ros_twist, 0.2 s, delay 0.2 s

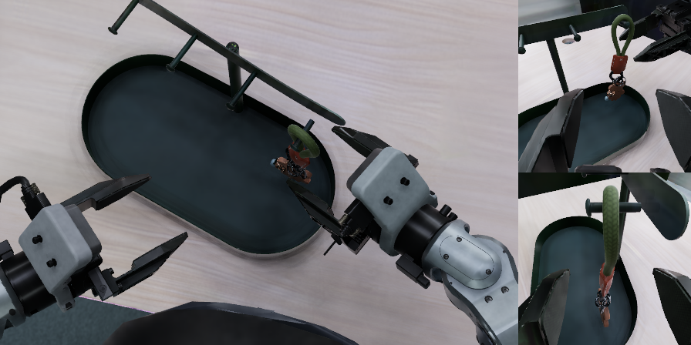R 267 -4 149, 43 83 -34, 89 -46 -1, 59. L 180 121 191, 70 -67 -25, -69 -72 0, 54. Camera 114 16 807, 19 5 -98, 25 -97 0

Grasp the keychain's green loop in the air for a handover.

right_twist: {linear: {x: 0.012, y: 0.019, z: -0.002}, angular: {x: 0.00, y: 0.00, z: 0.00}}
right_gripper: {position: 0.060}
left_twist: {linear: {x: 0.003, y: -0.002, z: 0.003}, angular: {x: 0.00, y: 0.00, z: 0.00}}
left_gripper: {position: 0.055}
